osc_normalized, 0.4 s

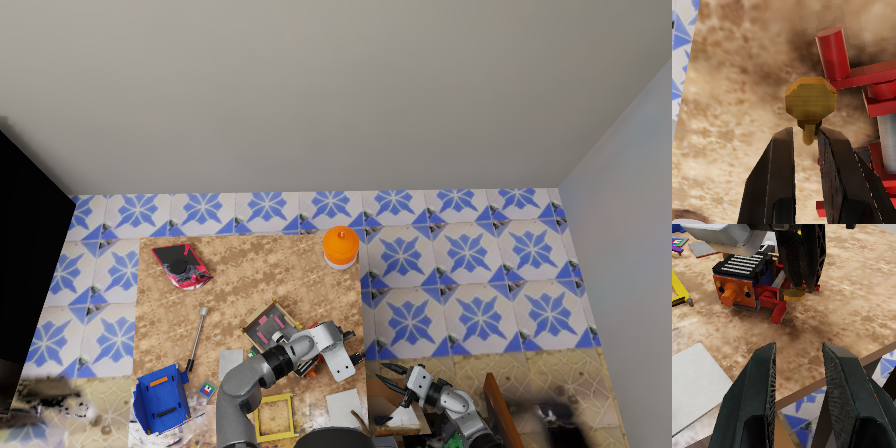R 226 -111 92, 47 84 -25, 87 -49 0, 21. L 300 -1 49, 14 -9 -99, -41 90 -14, 10. Camera 73 13 1146, 44 -3 -90, -3 -100 2

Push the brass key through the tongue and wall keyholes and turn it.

[-0.031, 0.023, -0.014, 0.029, -0.044, 0.015, 0.18, -0.320, -0.029, 0.057, -0.416, 0.459, 0.410, 1.00]
